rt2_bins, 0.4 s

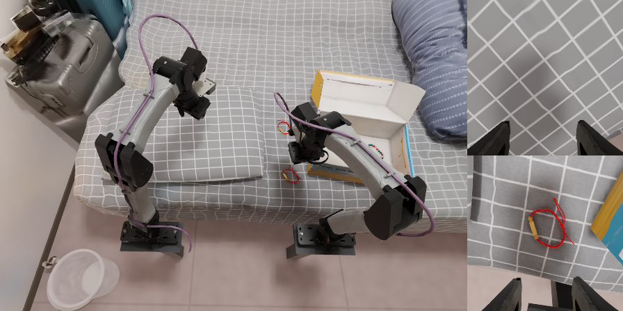R 229 -203 169, 12 1 -99, 21 -98 1, 33. L 357 151 255, 25 -10 -96, -54 -84 -6, 45. Camera -153 29 924, 46 -1 -89, 1 -100 2

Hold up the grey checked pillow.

0 125 139 102 127 135 131 162 143 89 114 128 127 106 129
